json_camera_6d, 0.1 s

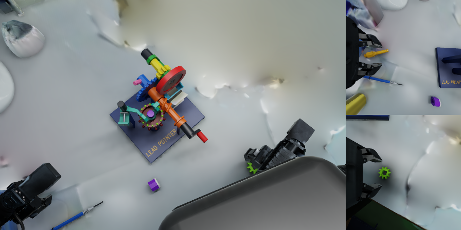R 255 151 843, 0 24 97, 74 65 -17, 68. L -359 206 762, -1 2 100, 65 76 -1, 48. Camera 907, 0 -25 -97
{"right": {"position": [0.255, 0.151, 0.843], "rotation": [0.675, -0.716, 0.176, 0.737, 0.654, -0.167], "gripper": 0.068}, "left": {"position": [-0.359, 0.206, 0.762], "rotation": [0.760, -0.650, 0.021, 0.650, 0.760, -0.008], "gripper": 0.048}}

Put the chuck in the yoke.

{"right": {"position": [0.255, 0.151, 0.843], "rotation": [0.675, -0.717, 0.177, 0.738, 0.654, -0.166], "gripper": 0.069}, "left": {"position": [-0.375, 0.213, 0.771], "rotation": [0.717, -0.693, 0.075, 0.696, 0.717, -0.035], "gripper": 0.049}}
